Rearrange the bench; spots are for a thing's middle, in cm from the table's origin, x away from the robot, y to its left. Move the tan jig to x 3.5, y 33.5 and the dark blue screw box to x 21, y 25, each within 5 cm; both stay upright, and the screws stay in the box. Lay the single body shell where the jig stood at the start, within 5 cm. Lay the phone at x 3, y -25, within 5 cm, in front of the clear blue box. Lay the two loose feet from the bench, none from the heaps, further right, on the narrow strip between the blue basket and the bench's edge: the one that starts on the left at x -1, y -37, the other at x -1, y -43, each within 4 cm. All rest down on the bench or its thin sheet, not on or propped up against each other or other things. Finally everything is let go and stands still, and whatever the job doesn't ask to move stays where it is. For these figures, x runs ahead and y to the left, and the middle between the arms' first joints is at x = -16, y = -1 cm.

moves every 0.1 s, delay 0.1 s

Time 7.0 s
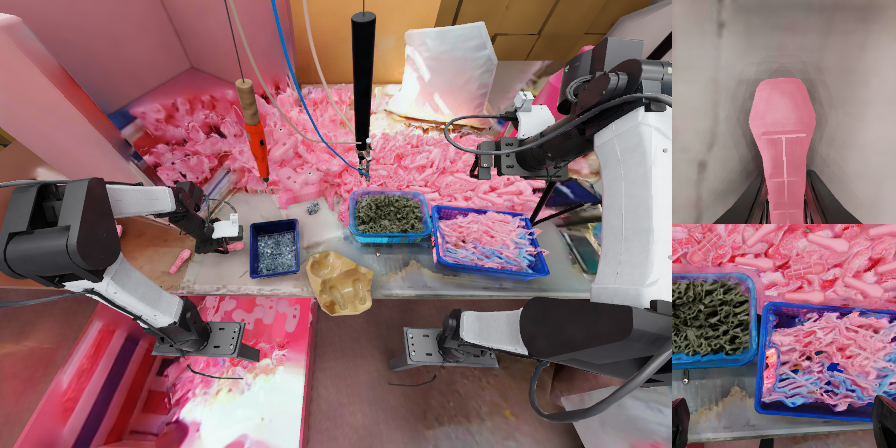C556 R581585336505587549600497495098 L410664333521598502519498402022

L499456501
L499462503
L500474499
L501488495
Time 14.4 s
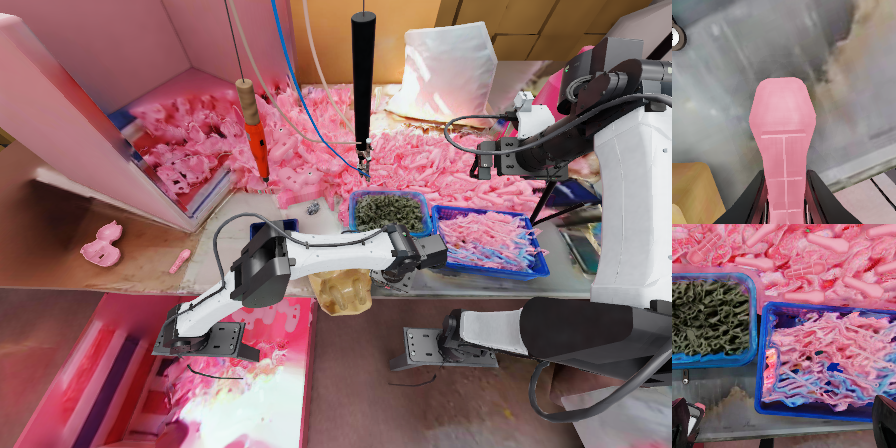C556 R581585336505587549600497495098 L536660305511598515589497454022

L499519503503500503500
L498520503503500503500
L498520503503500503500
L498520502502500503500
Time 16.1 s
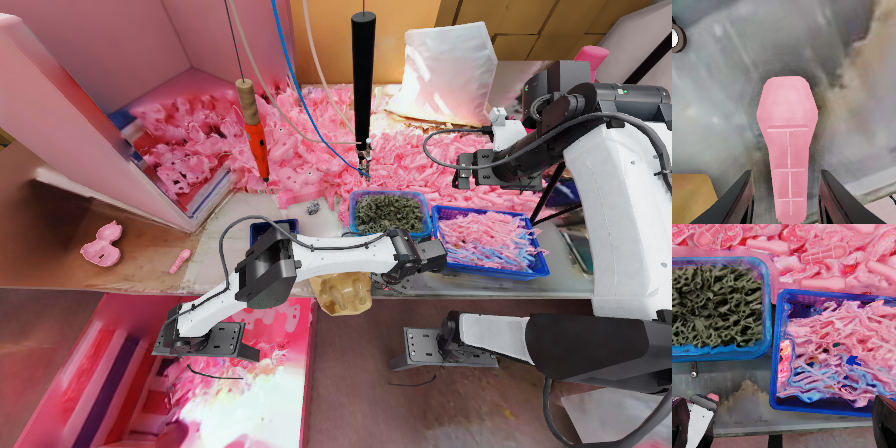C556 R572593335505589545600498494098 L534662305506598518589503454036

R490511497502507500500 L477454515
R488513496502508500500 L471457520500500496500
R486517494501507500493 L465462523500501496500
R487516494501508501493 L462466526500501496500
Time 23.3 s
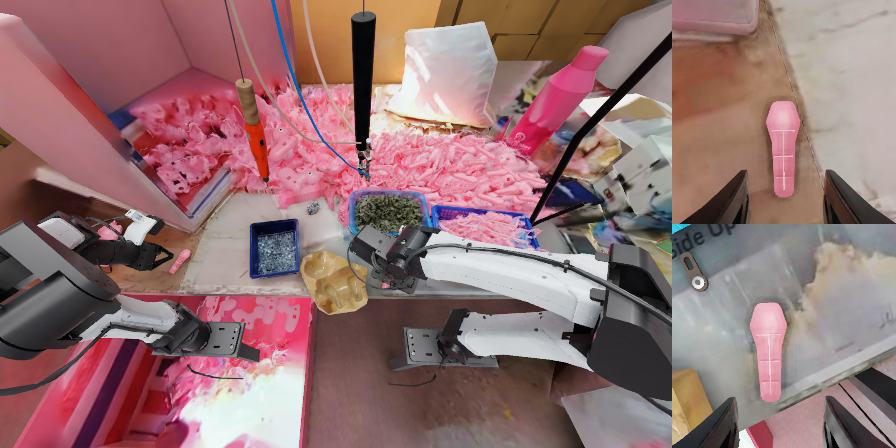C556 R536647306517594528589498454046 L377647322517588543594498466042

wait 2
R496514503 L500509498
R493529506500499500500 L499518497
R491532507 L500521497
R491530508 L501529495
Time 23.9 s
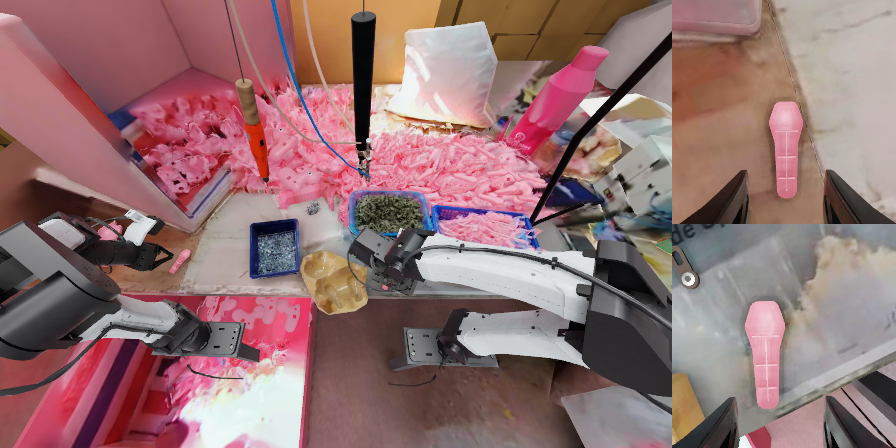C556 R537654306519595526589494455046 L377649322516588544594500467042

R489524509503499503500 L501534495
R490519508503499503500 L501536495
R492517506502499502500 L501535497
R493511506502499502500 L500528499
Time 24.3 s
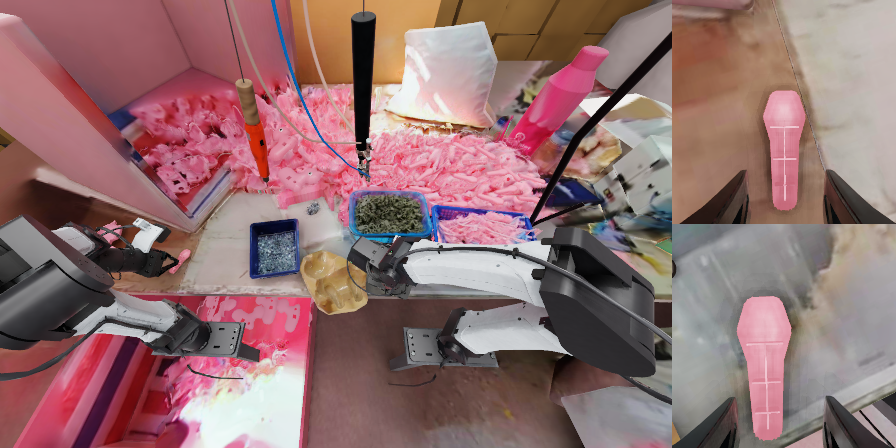C556 R536660307518595527589496454046 L377657320517589543594498467042

R494509505 L500523499
R496507504 L501518499
R497507503 L502516498
R498506503 L504515497
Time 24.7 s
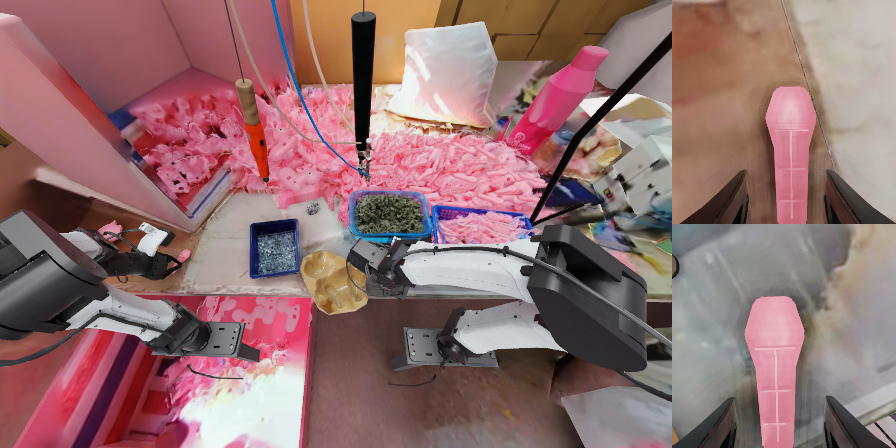C556 R535662307517594528589498454046 L376661321515588544594500467042

R498504502 L505514496
R498503502500499500495 L506513495499501498495
R499503502500499500495 L506512495498501498495
R499503502500499500490 L507511495498501497490
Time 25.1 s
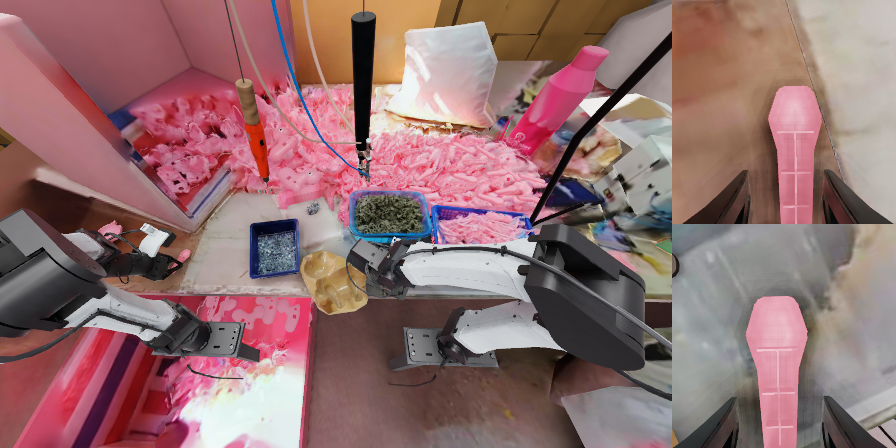C556 R534662308516594529589498455042 L376662321515588545594501466037

R499503501500499499490 L507510495498500497490
R499502501500499499490 L507510495498500497490
R500501501500500500490 L506508495498500498490
R500499501501500500490 L504505497499500499490
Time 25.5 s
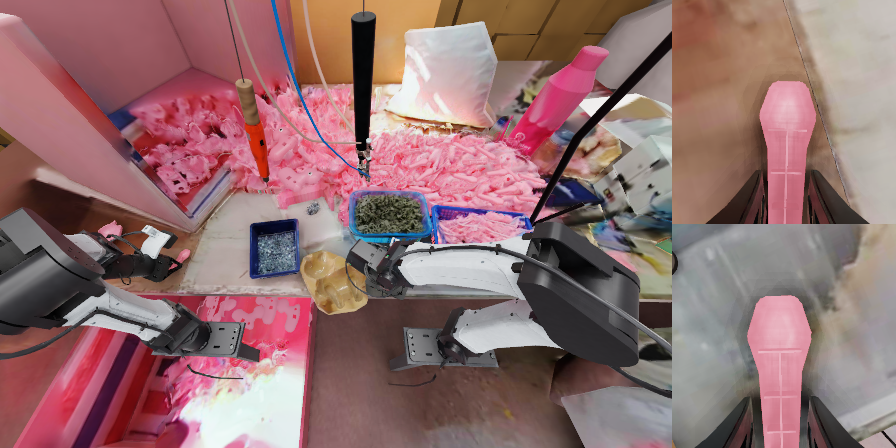C556 R534663308517594528589498455027 L377664321516588544594499466022

R499499501500500500490 L502502498499500499490
R500499500500500500490 L502502498499500499490
R500499501500500500490 L502502498499500499495
R500499500500500500495 L501502498499500500495
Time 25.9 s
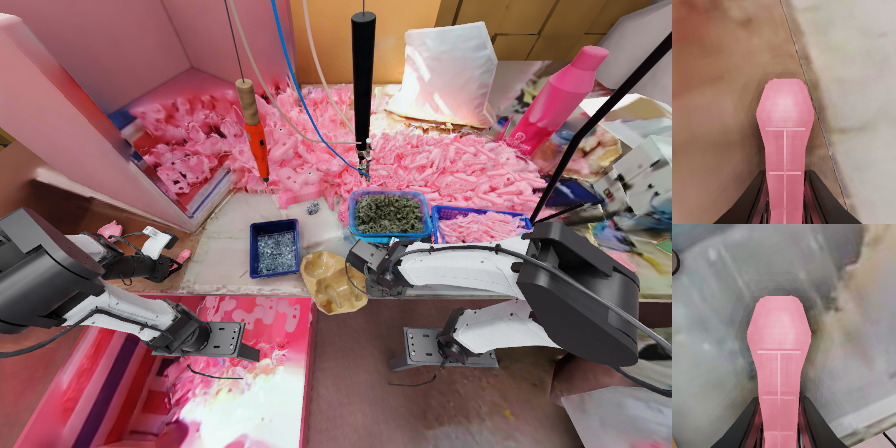C556 R534663308516594528590498455021 L377664321516588544594499466022

R500499500500500500495 L501502499499500500495
R502489500500500500495 L502492499499500500505
R504480500500500500505 L501482499
R508468500 L501470498
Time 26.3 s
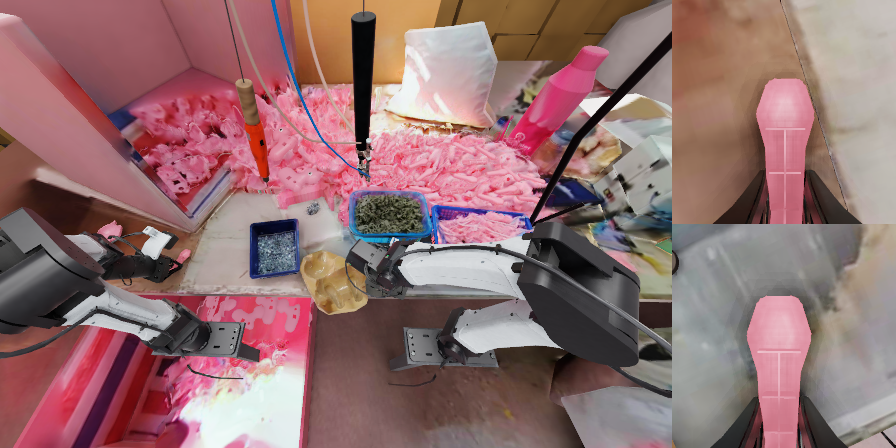C556 R535662307517594528590497456021 L377664320517589543594498466022

R512460501 L498458501
R512470500 L495464503
R510484497 L497476502
R507495495497499497500 L500489499
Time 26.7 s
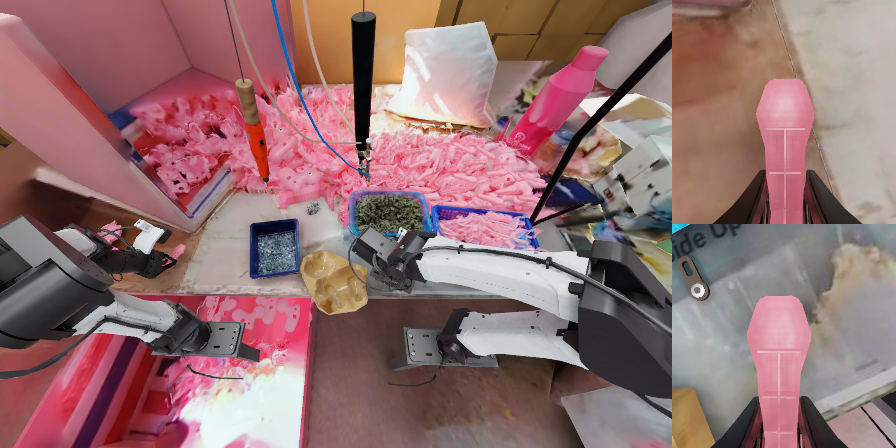C556 R537653309515594530590500455021 L377656320517588544594499466022

R504498497 L499491500
R502498499 L496490502
R500497500 L495490503
R499497500 L495490504
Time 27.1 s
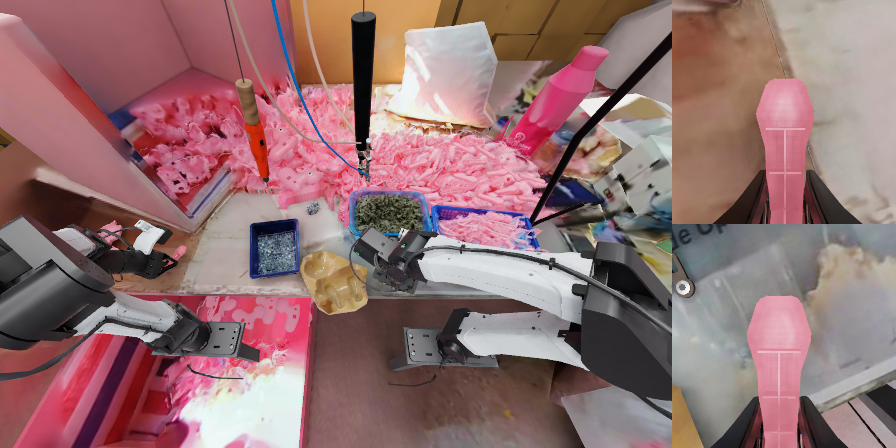C556 R538653308517594528590497456021 L378655319519589542594496466022

R498498500 L495493503
R498499500 L497496501
R499499500
hold
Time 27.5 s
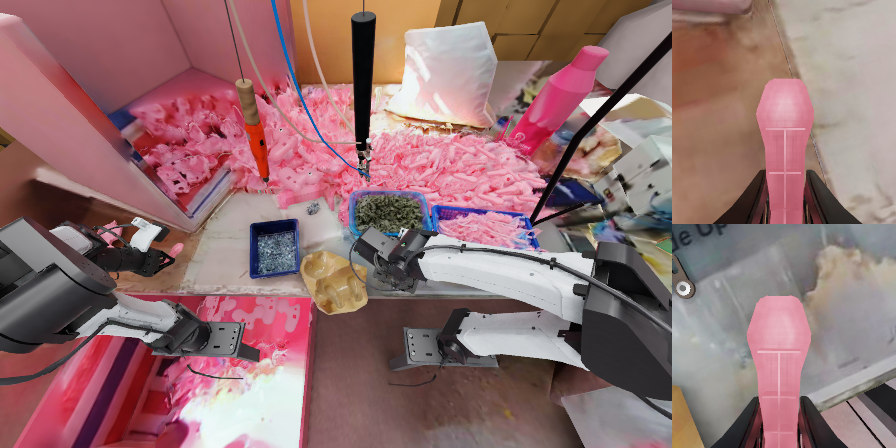C556 R538652308517594528590497456021 L377653320517589543594498466022

hold
hold
hold
R507497499501503501500 L510496505
R514493499501505501500 L521493509501501500500
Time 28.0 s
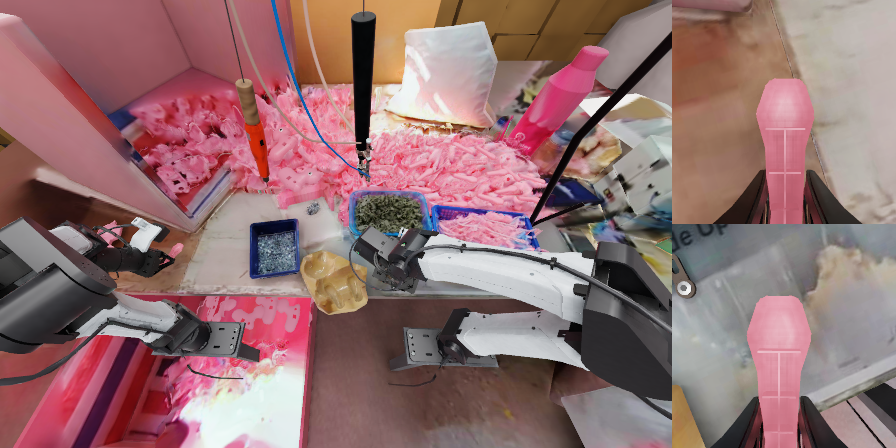C556 R538652308516594528590498456021 L377653320516589543594499466022

R525490498501509501500 L534490513
R532490496500511499500 L541492512
R528495494499508498500 L534499506497498496500
R532497491498509497500 L532501505496496496500
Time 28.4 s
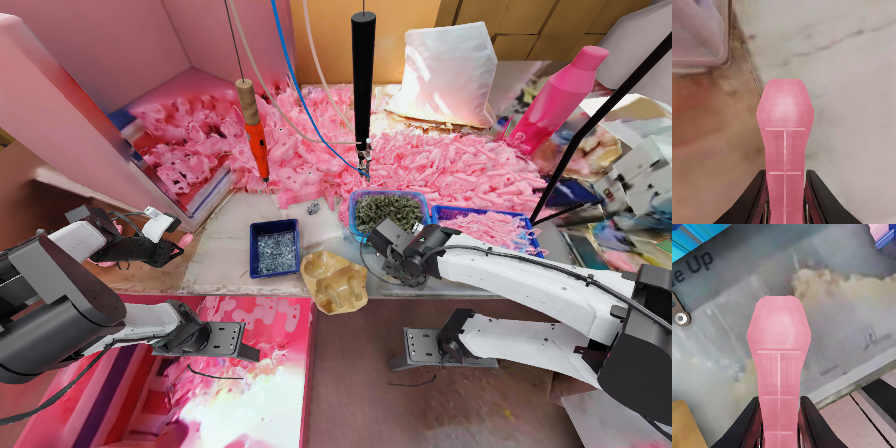C556 R545646309516594530584503446021 L388647326517588545592503460022

R536497491498511497500 L534501505496495496500
R531500492498509497500 L527502503497496497500
R530501491498510498500 L528500504497496497500
R531503491498511498500 L528501505496495497500
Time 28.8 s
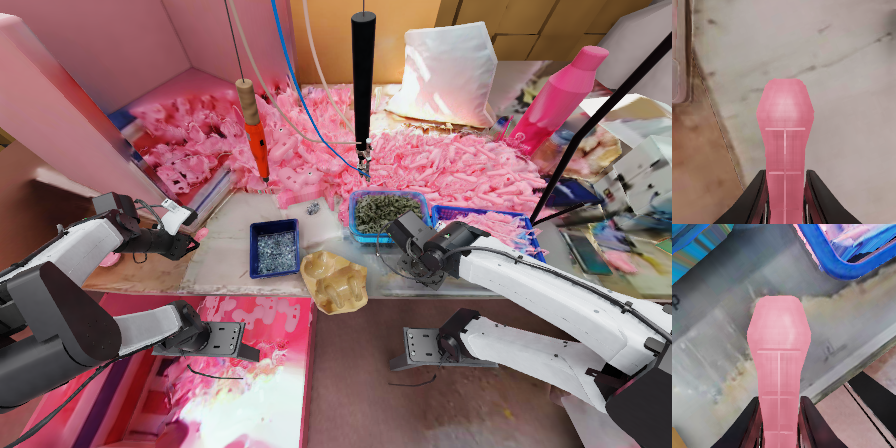C556 R554644308519594529577504436021 L397645329517588545592501461022

R534503491498514498500 L537500507497497498500
R534504491499515498500 L538498508498496499500
R530506491498515499500 L535498509498495499500
R529508492498516499500 L534499510498494499500
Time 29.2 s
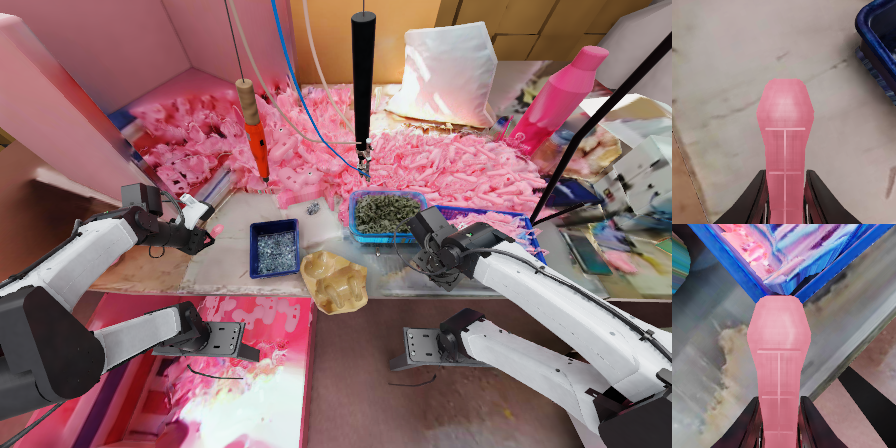C556 R564643307524593527563506423021 L412643331520589541590499457022

R527508493499516499500 L534498512499494500500
R526509493499515500500 L534496515501494500500
R525508494500514500500 L535494517502494500500
R523508496500514501500 L536496517503493500500
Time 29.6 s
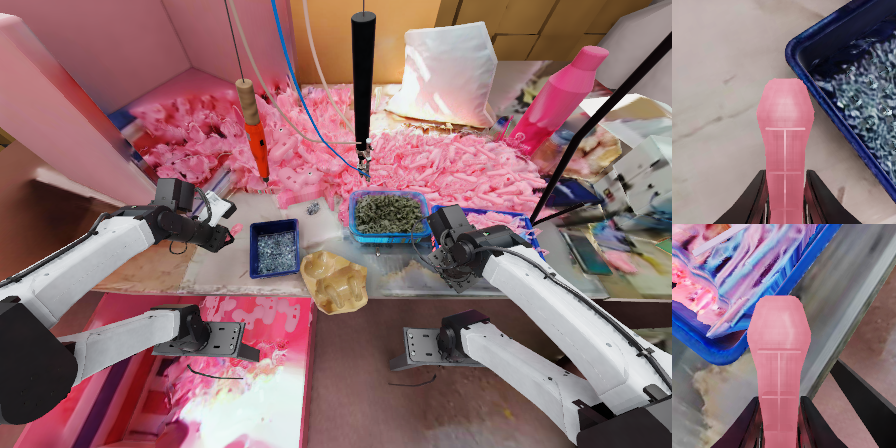C556 R574643305528593522546506411021 L425643331521590538589498455022

R514507498500508501500 L524497515503493500500
R513507499500508501500 L525498515503493500500
R514507499501509501500 L528498516503494500500
R513507500501508501500 L529498515503496500500
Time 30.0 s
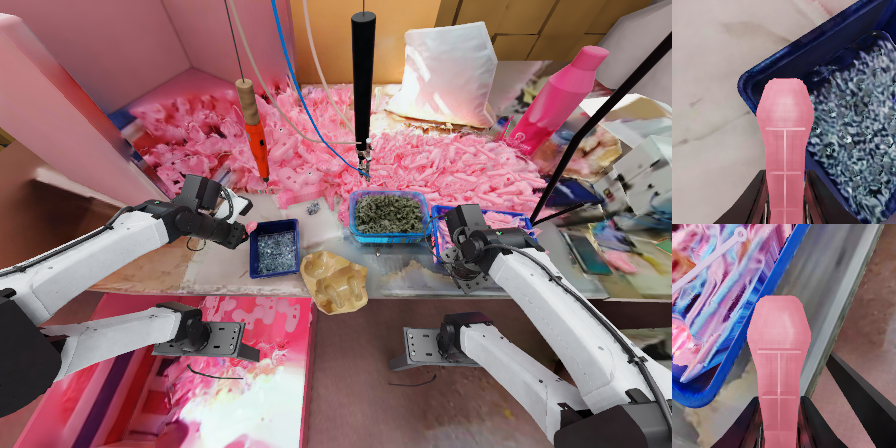C556 R580643304530594518534508406021 L435642333520590538590499456022

R513508500501508500500 L532498514503496500500
R513508500501508501500 L534498515503495500500
R514508500501509501500 L536499515503496500500
R515507500501509501500 L539500515504496499500
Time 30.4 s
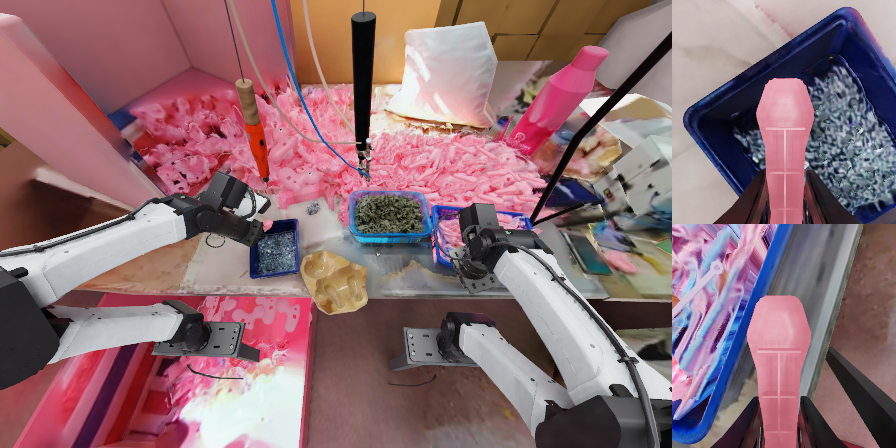C556 R585643303532593516523509403021 L448642334521590537589498454022

R514507501501509501500 L539501515504496499500
R514507501501509501500 L542502515504496499500
R510507502500506501500 L530501514504496499500
R510508502501506500500 L530503514504496499500
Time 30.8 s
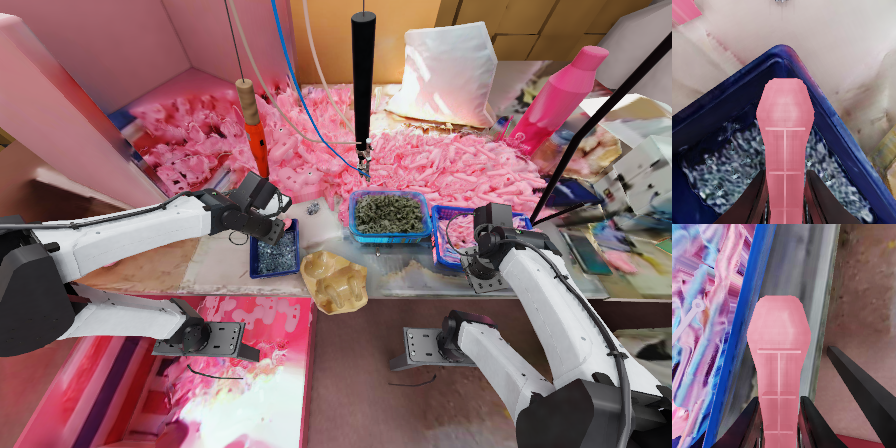C556 R590644302532594513511510401021 L461643335522590537588499453022

R512509503502507500500 L533505513504496500500
R515510502502509500500 L542507514503497500500
R511509502501507501500 L534506512503497499500
R509515502501505501500 L532507513504496499500
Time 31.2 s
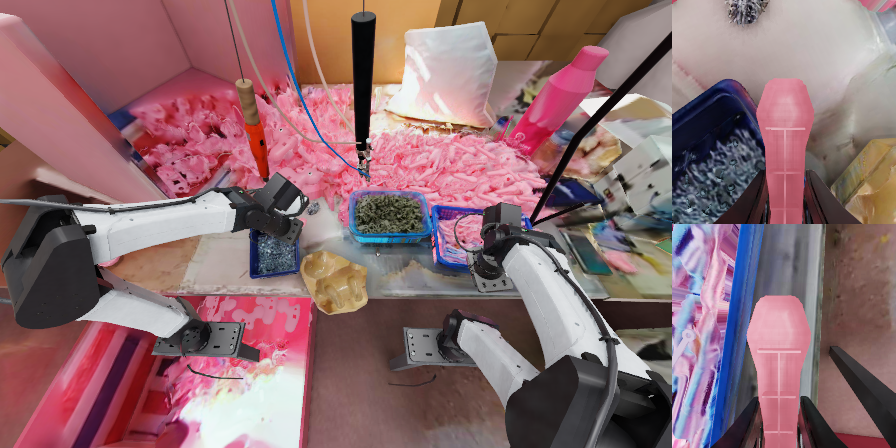C556 R594645302533594511502511401021 L472644336521590537588499452022

R508519502501505501500 L533509512504496499500
R509524501501505500500 L541513513503497500500
R506519502501504500500 L533511510503498500500
R504518504 L532512511503497500500
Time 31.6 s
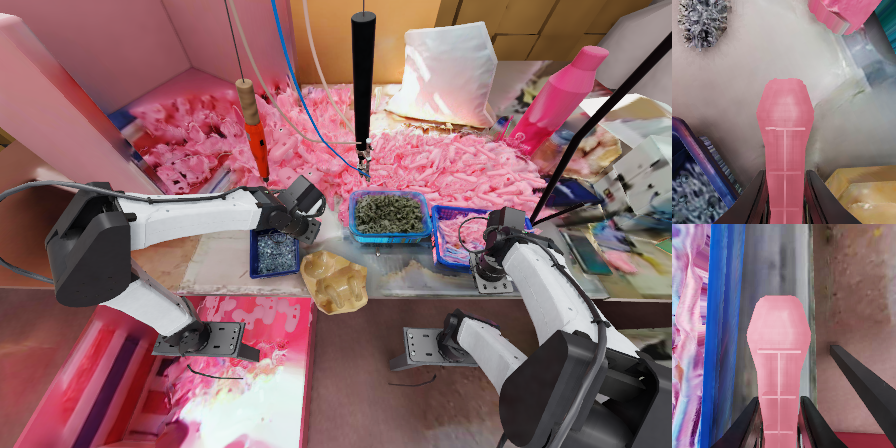C556 R596650301533594508496510401021 L483647338521590537588499452022

R502518505 L533514511503497500500
R501522503 L540517512503497500500
R501518502 L530516508503498500500
R501516503 L521520507503498500500
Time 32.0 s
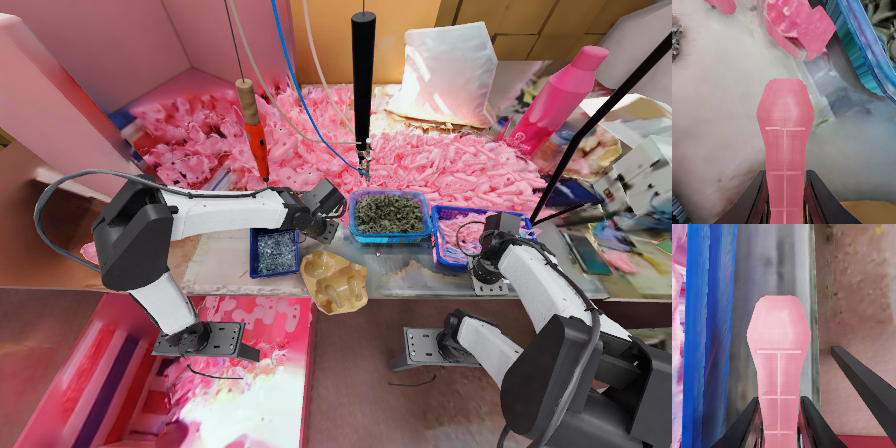C556 R596655301533594508496510401021 L494651339522590537588499452022

R502514503 L515522508503497500500
R501515502 L516524509503497500500
R501513501 L514521508503498500500
R500512501 L510518507503498499500
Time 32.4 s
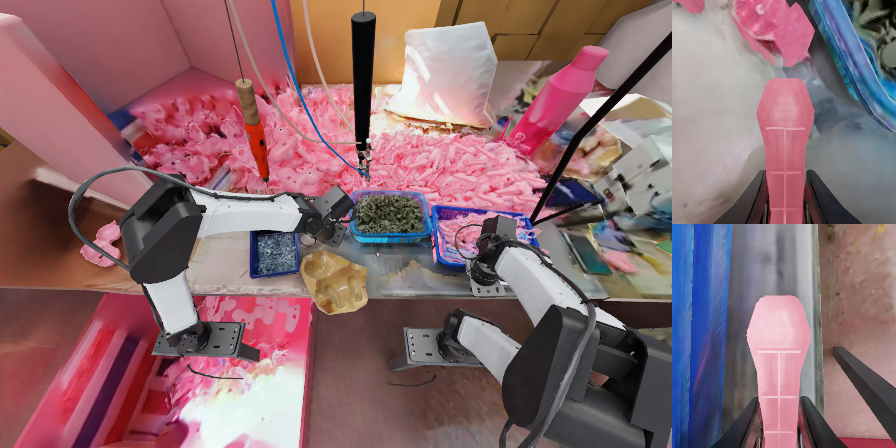C556 R597657302533594509496511401021 L497656339520591537588500452022

R500512501 L507516507504498499500
R500512500 L505516507504498499500
R499511499 L503518505503498500500
R499511499 L500520503
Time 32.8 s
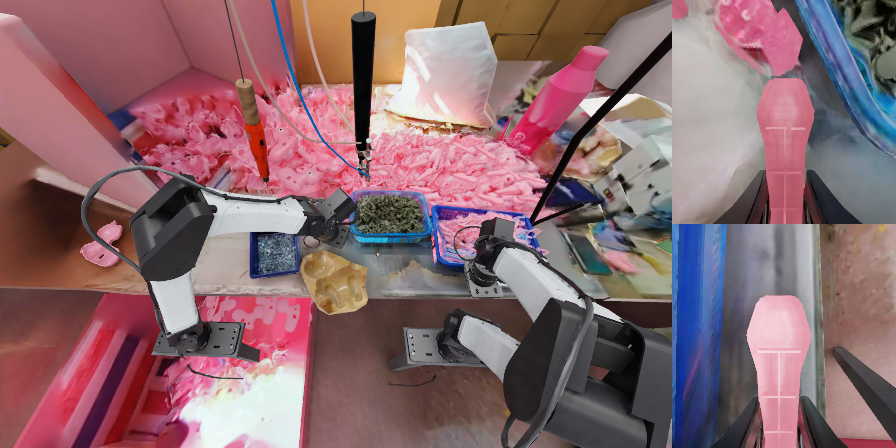C556 R597659302533594509496511401021 L500657341523589539588498453022

R499511499 L498523502
R499511499 L497523501501499503500
R499510499 L496522500501499503500
R499509499 L496521500501499503500
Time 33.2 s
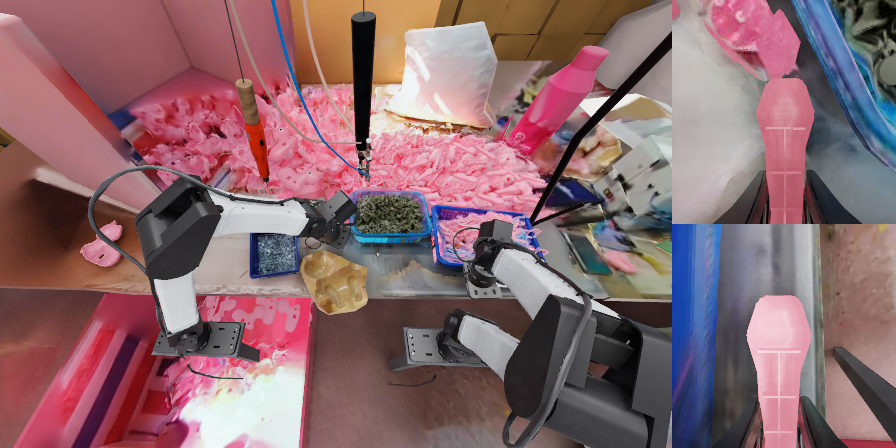C556 R597660302533594509496511401021 L500660341523589539588498453022

R499509499 L496519500501499502500
R499508498 L496517500501499503500
R499508498 L496516500501499503500
R499507498 L496516500501499503500
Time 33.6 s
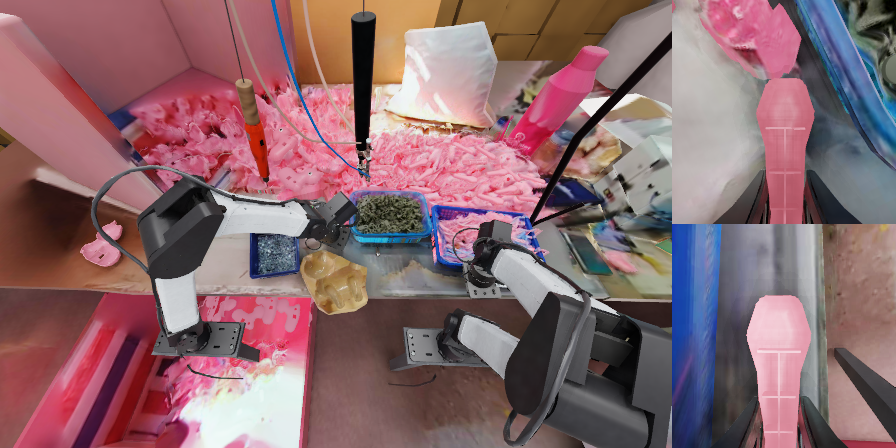C556 R597661302533594509496511401021 L500660341523589539588498453022

R499507498 L496516500501499503500
R499505499 L496516500501499503500
R500503500 L496514500
L497508500
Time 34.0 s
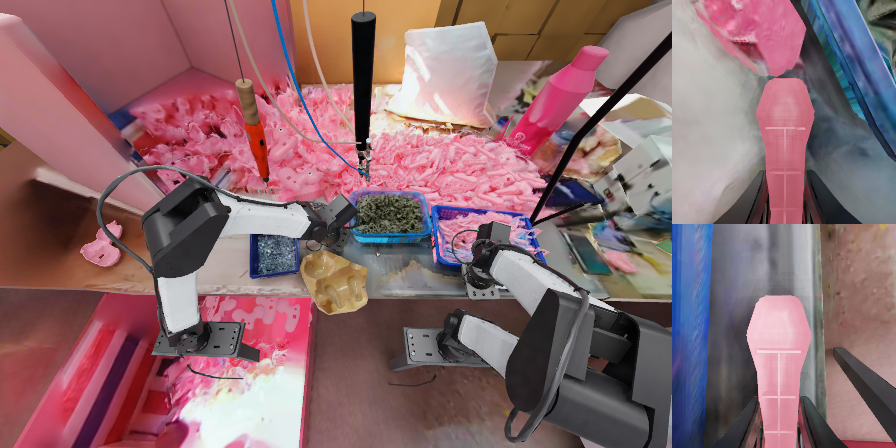C556 R597662302533594509496511401021 L500664341521589540588500453022

L498503500
L498503499
L498503499
L498503499
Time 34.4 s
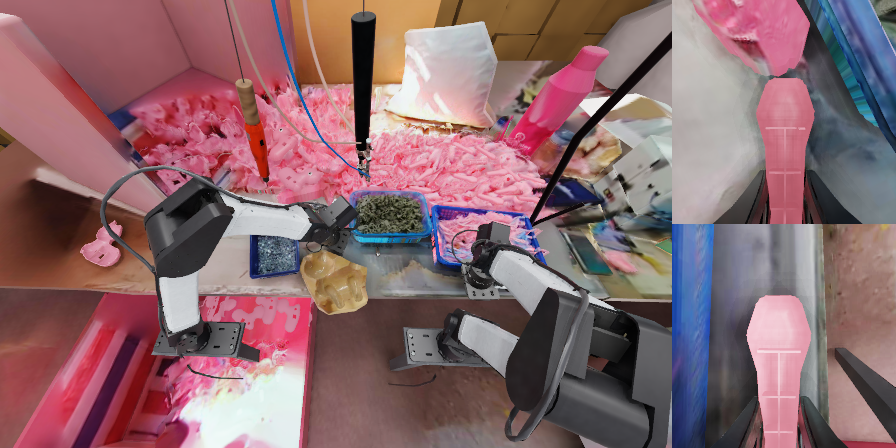C556 R597662302533594509495511401021 L500664341521589541589500454022

L498503499
L498502499
L498503499
L498503499
L498502499
L498502499
R500500500500500500514 L498502499499500501515
R500500500500500500511 L498502498499500501515
R500500500500500500506 L499501499499500500510
L500501498
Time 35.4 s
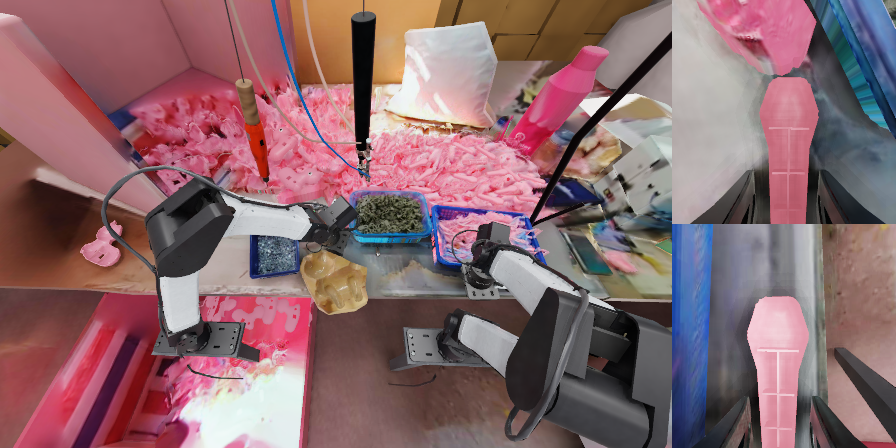C556 R597662302533594509495511401032 L499664342521589542589501454036

L500501498
L500501497
R500488500 L501494497
R500477500 L500488497
R502461500501499500500 L500478497
R505450501501498499500 L500468498
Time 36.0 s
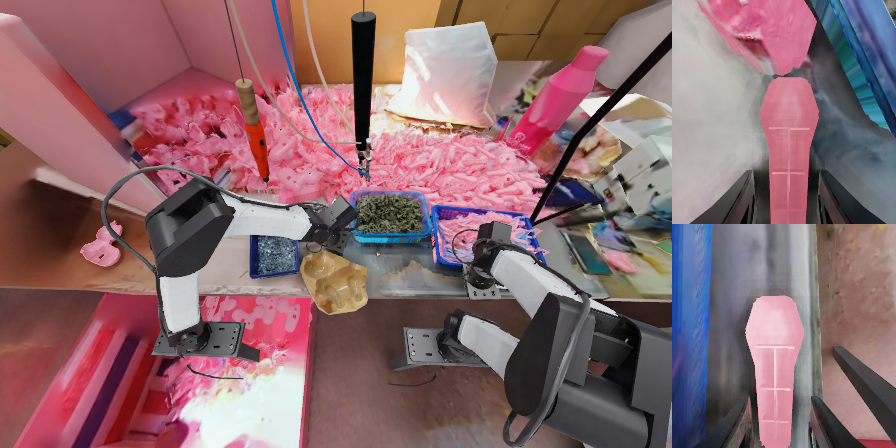C556 R597658302533594510495512401032 L499664341520589541589501454036

R509453495499495499500 L501459494500498499500
R511461488496491500500 L504451493501496497500
R513473484495489500500 L509450490502493495500
R513478486495486500500 L512451488503491494500
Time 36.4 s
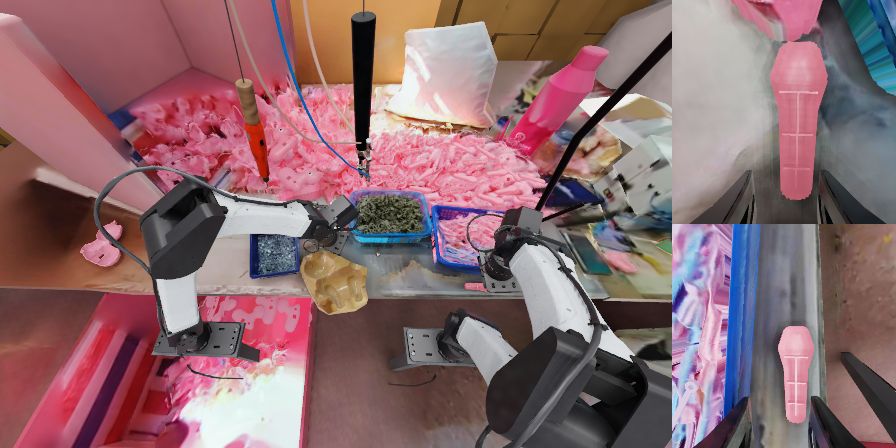C556 R602645301535593512496514401032 L497660337515592535590503456036

R513480491496484499500 L510459487503489494500
R515480494498483498500 L507465487503487495500
R517479497499483498500 L506468488504487495500
R518478498500483497500 L507467490505486494500
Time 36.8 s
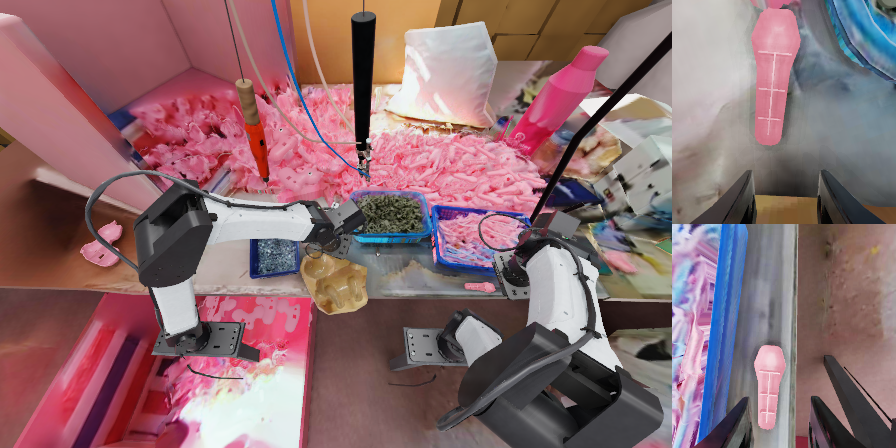C556 R607642296533594511504510401032 L498658329510594533593503464036

R521478501500482497500 L508466490505487494500
R523480503500481497500 L508467488504487494500
R527481506500480496500 L506469485502487494500
R530481509501479495500 L505471483501487495500
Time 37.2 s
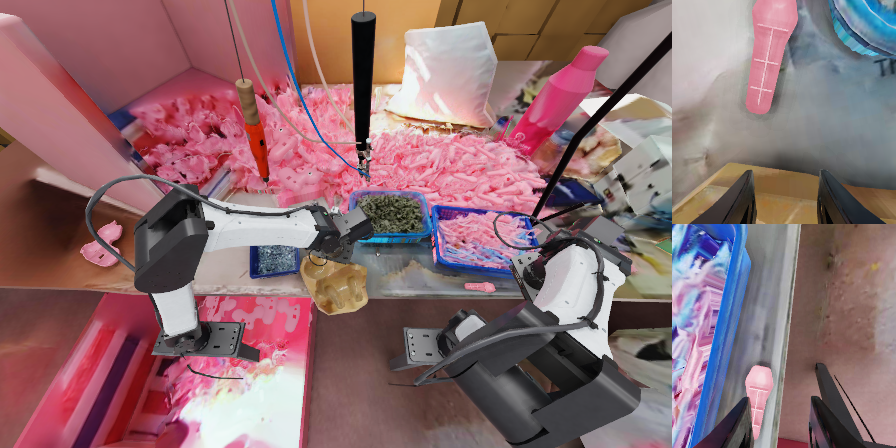C556 R614638294532594513515509402032 L499655324507593535597502474036

R537481515502478494500 L505471484502487495500
R544481519502477493500 L506471486502488495500
R535483519502481493500 L506472493503490494500
R536485522503482493500 L506472496504491494500
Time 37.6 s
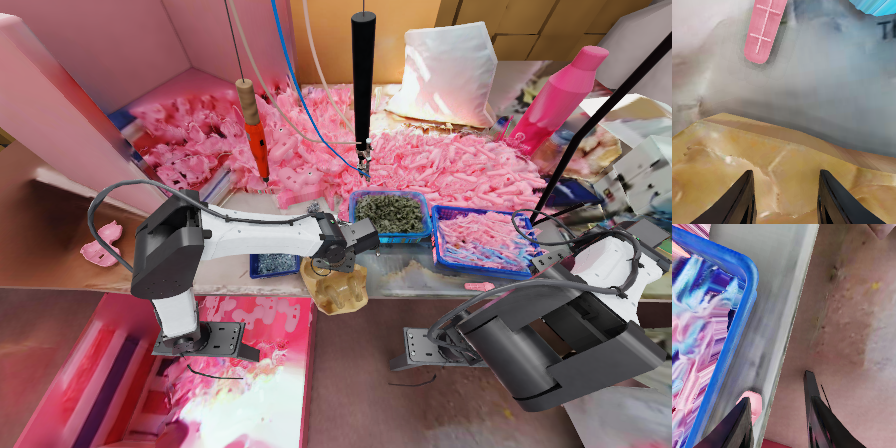C556 R625636295530594517530507405032 L499654317503595532599503483036

R537486523503482493500 L506473495504491494500
R539487523503483493500 L509472495504492494500
R542488525503483492500 L510471494504492494500
R542488527503483492500 L509471494504491495500
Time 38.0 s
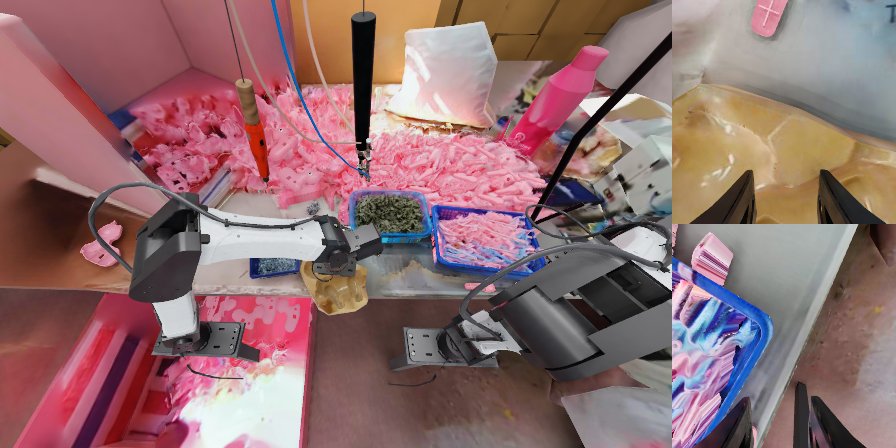C556 R634635300529593521543507410032 L499653313501595531599502490036

R540488526503484493500 L507474494504491495500
R542490526503483493500 L506476493503491496500
R543491525502482493500 L506477492503491497500
R540491524502483493500 L506477494503492497500
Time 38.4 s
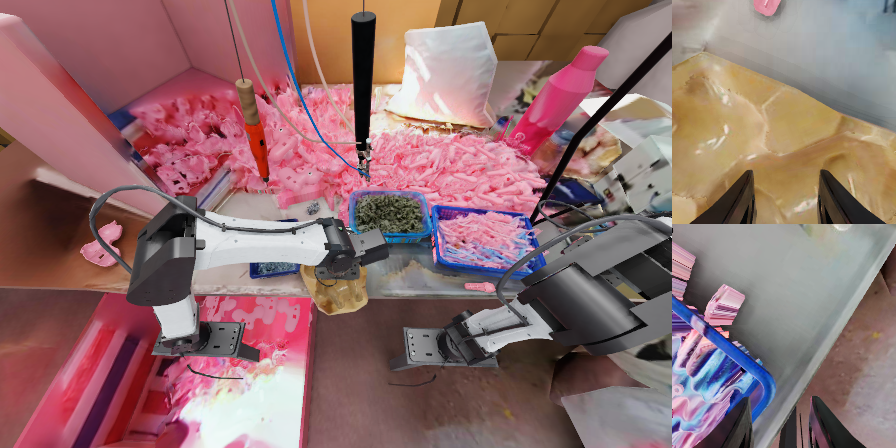C556 R646636306528593524555505416032 L500650309499595530600501498036

R541493523502481492509 L507479492503491497505
R542494522503479492509 L505482490502490498505
R537493519503481493506 L504484492502491498500
R538495519502479493509 L505482490501491498500
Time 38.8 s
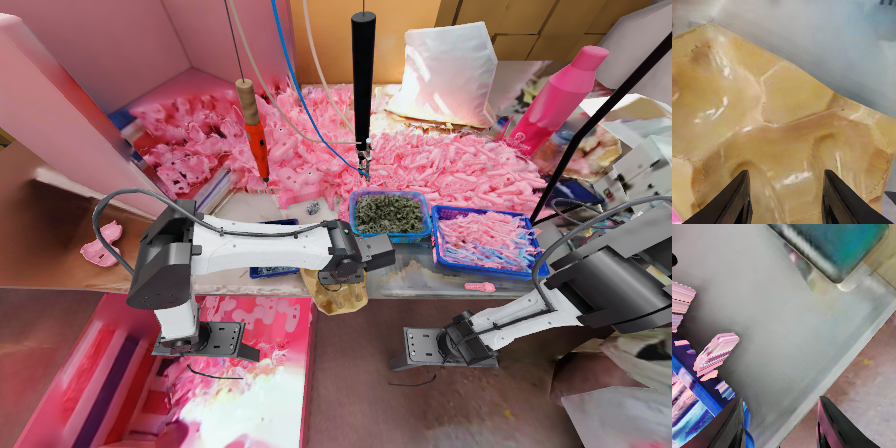C556 R658637311527592529567503426041 L502648305498595530600501505040

R538495519502476493509 L505481487501490498500
R541498519502473493514 L506480484500489498500
R539501516501472494510 L506480481499488498500
R533503513500472495515 L505480480499487499507
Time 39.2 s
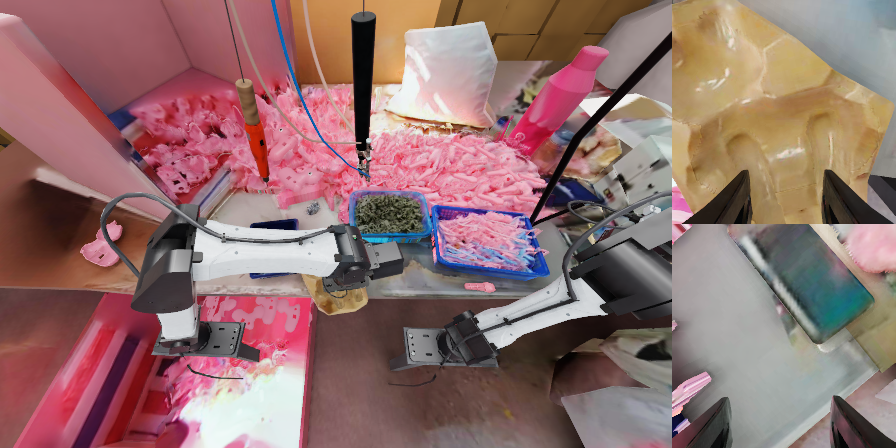C556 R672638314527590534581499441058 L503645300495596529599501514040

R529502512500471496511 L505480480498487499507
R525502511501472496515 L504479479498487499506
R522503509501473497510 L503479478498487499500
R509502507501480499505 L500482485498490499500
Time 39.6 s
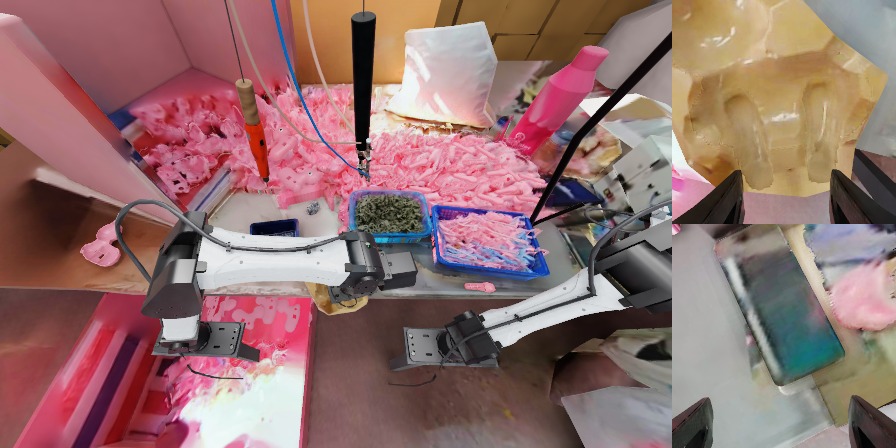C556 R683639316523589539592493461078 L506642294493596526597501525049

R507502507501482499509 L498486492499493500500
R506502507501483499509 L497489498500496500500
R508500508502485499500 L499489500
R507503506502486500507 L501488501
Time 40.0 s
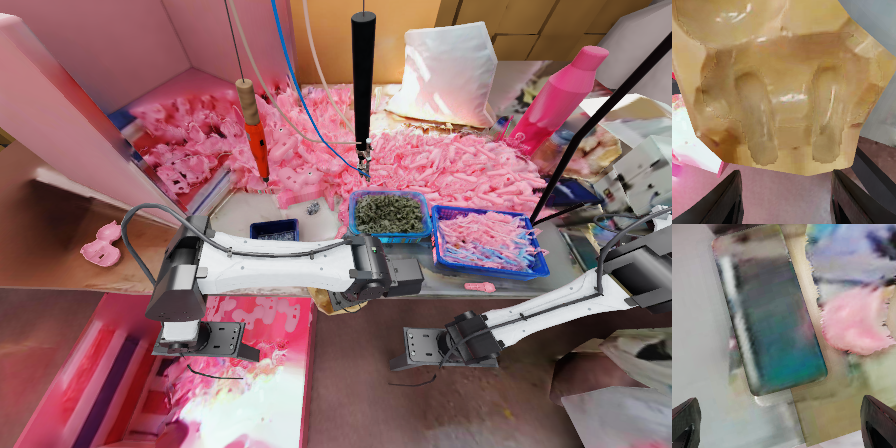C556 R688640317520589541596490475086 L505641292490597524595502530049

R504503505502488501507 L501488501
R504502505502488501500 L501490501
R502502505502490501500 L500493501
R501502506502490501505 L500494501
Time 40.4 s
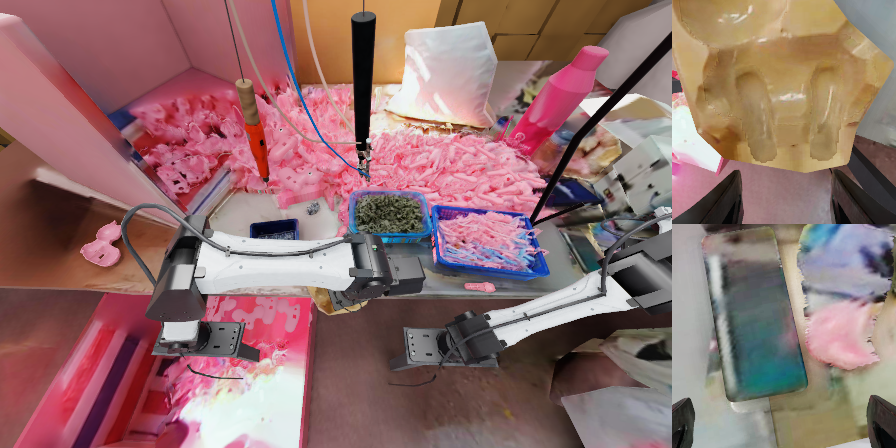C556 R691641317518589542598488483093 L505640292490597524595502531049

R500503506502491502505 L501495501
R502503506502491501500 L501495501
R500503505502492502500 L500496501
R497502504502494503500 L500496501
